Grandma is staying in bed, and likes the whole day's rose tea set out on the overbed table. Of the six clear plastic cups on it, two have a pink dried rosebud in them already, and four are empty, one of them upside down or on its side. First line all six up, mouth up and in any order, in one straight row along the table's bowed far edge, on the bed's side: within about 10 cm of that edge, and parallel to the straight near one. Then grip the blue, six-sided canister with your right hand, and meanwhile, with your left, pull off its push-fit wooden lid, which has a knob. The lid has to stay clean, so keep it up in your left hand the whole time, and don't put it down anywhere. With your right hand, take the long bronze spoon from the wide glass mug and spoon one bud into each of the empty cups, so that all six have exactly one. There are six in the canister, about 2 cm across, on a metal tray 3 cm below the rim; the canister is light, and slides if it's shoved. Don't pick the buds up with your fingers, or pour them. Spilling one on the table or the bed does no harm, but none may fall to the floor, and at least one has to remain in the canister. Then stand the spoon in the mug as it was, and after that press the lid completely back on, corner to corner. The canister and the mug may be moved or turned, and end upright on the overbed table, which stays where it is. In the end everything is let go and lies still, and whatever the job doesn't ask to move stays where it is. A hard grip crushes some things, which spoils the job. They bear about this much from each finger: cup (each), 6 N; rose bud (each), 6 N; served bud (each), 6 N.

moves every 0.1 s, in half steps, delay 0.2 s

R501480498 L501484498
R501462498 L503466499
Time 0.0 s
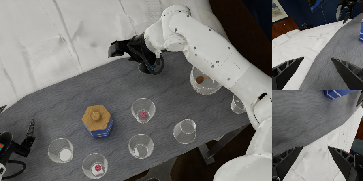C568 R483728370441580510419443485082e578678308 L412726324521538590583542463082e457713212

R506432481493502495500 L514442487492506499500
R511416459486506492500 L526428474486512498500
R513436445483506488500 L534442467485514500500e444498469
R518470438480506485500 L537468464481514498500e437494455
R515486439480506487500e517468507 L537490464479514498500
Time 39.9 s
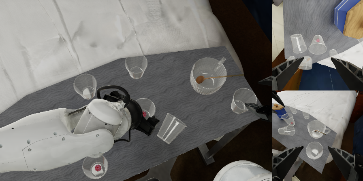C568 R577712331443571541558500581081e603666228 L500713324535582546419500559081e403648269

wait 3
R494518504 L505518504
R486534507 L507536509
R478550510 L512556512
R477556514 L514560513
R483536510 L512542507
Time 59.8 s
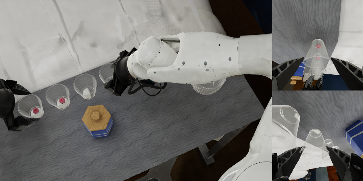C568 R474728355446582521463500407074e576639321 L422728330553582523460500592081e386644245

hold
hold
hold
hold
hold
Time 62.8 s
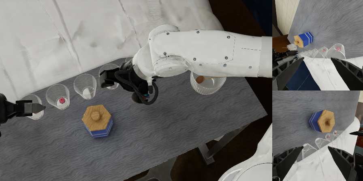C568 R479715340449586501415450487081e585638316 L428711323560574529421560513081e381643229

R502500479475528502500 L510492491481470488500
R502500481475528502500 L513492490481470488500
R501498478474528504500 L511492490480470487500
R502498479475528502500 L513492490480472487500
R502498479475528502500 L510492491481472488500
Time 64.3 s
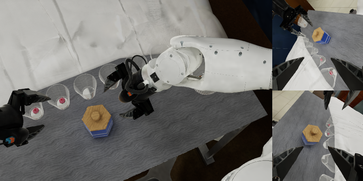C568 R480715327438578489448469580081e592642310 L436706318558571540472563427081e381637219

R502498481474528504500 L515490491482472486500
R502500481475528502500 L513490490482472486500
R502500481475530502500 L514492493481472488500
R500498480476528505500 L514490493481472488500
R500498480477524503500 L514490493482470486500
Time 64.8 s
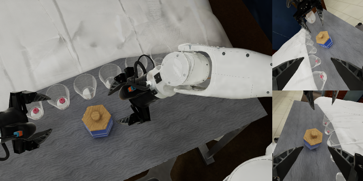C568 R481715323433573490473489596081e595643307 L439705316555572542502550413081e381637216

R501498487487514501500 L514488493482470486500
R501498494 L514490493482472486500
R499498497 L513490495484472487500e499512491
L514490493481470488500e499512491
R496498498 L517490492482470486500
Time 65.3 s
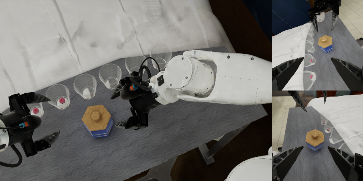C568 R481715321430571490487500599081e597644305 L442704315551574544531532410081e381637214

R496498498 L516490494482472486500
R498498499 L509494495491484492500
L508494497492486494500
L509494493487478490500
L511494496489482491500
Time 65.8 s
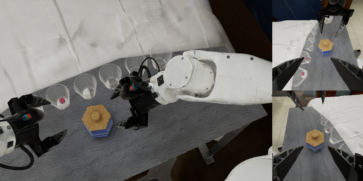C568 R481715320430571490487500599081e597644305 L445702313548575545554515417081e380638213

L511494496489484491500
L511494496485478489500
L511494496492486494500
L505496498
hold
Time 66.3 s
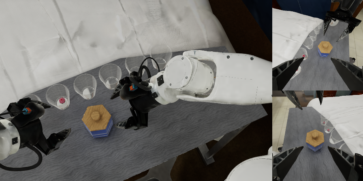C568 R481715320430571490487500599081e597644305 L446702312546577544569501427081e380638214

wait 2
R490512498
R480524496
R466542492
R458552491500498500500
R462552488
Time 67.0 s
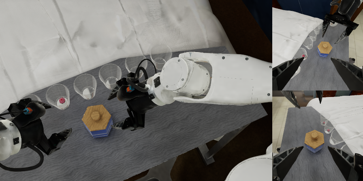C568 R478717321430571491487500599081e594645308 L447701312546577544569500428081e380638214

R466548488
R472540490
R476536490
R487522494498498499481
R495510496498498499481
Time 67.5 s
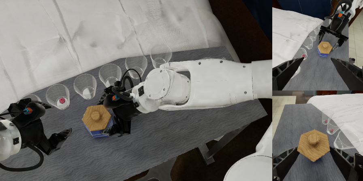C568 R469728319430570491486499599081e586650315 L447701312546577544569500428081e380638214

R501502498500500500489
R501502498501500498491
R501502498501500498491
R501502498500500500491
R506496502500490500490 L514502502502500496469
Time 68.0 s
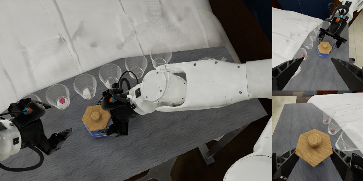C568 R468730319430571490486500599072e584651316 L447701312546577544569500428081e380638214

R510488507500482500490 L526504505506500492469
R513488516503474499490 L549512508512502488481
R512492518502468501490 L565518511513500484500
R507496518502470501490 L569520506512502483500
R505496518502474501490 L558518503510502487500
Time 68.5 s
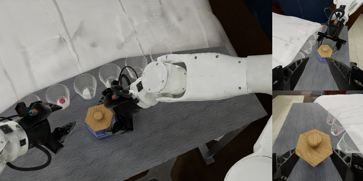C568 R471729319433571478470501595072e583650317 L453701314551570550569501428051e380640215

R503496512502478501490 L544516504509500489500
R501498509502488501490 L526510500505500493500
R501496507502484501490 L522510501502502496500
R506496507502474501490 L524506504504502495500
R503496512502480501490 L519508502504500495500e501516509
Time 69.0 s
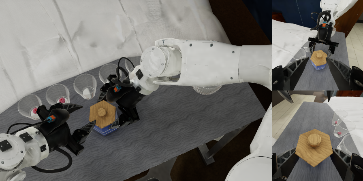C568 R473729321438571466452501588072e578648320 L465704316558560555569500428051e380643220

R503498512502478501490e478508510 L509508499
R507498509502470501490e471510512 L504502500
R502498510499480502490
R501498509499482502490
R505498509500478500490
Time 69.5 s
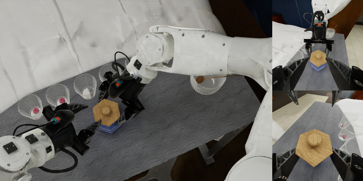C568 R475729323447571453434500575072e573649322 L468705316559557556569500428051e380645222

R501500509502486501490
R496502505
R497504501
R497504501
R497502503
